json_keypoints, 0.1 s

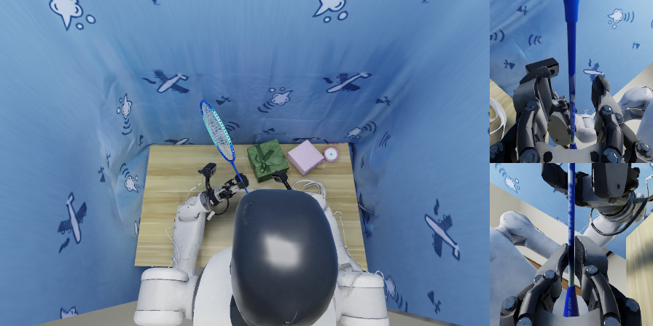R 303 15 254, -8 94 33, 38 33 -86, 7. L 367 58 299, 32 -82 47, -61 20 77, 45. Camera 54 39 1244, 38 1 -92, 2 -100 -1
{"right": {"points": [312.9, -97.7, 215.1, 298.1, 10.8, 266.1, 308.4, 19.7, 242.8]}, "left": {"points": [328.2, 156.4, 242.8, 347.1, 64.2, 324.2, 387.0, 51.3, 274.0]}}

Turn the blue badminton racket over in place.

{"right": {"points": [313.0, -97.9, 215.1, 299.5, 11.8, 263.0, 307.1, 18.5, 245.7]}, "left": {"points": [328.2, 156.4, 242.6, 348.7, 63.9, 322.0, 385.4, 51.9, 275.8]}}
